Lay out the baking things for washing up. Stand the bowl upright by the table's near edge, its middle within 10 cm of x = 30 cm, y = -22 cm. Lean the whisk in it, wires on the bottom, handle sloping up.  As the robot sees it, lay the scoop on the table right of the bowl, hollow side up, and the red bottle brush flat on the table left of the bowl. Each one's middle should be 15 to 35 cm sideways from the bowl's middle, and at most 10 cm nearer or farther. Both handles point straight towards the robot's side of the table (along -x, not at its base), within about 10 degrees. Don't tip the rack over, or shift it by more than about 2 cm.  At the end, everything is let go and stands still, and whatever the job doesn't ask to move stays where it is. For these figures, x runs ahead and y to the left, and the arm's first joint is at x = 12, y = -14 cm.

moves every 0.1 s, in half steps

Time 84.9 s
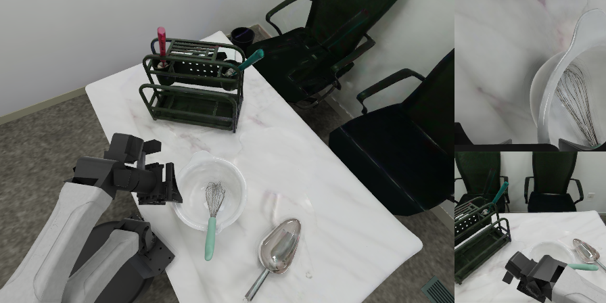C564 R460652285544589516590456498059

R479416530530508498500
R485426549543508505500
R489434567549504510500
R487438579551498514500
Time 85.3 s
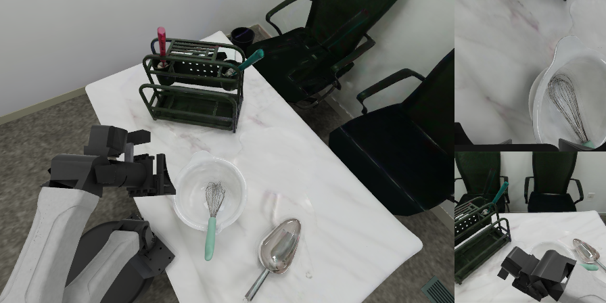C564 R457644291541586530591459491059

R489442592552496517500
R493444594550494518500
R494452574540494515500
R494452574536490513500
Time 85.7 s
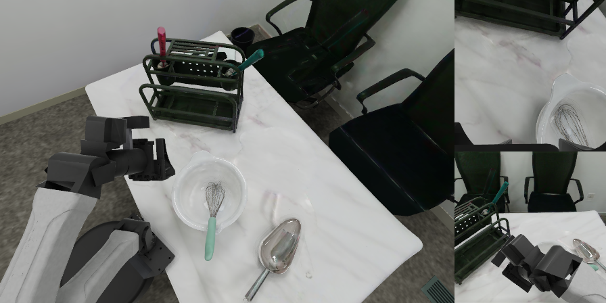C564 R456639304534580549594470485059

R496452584538490514500
R498452579536492513500
R498450579535492515500
R497446585540490515500
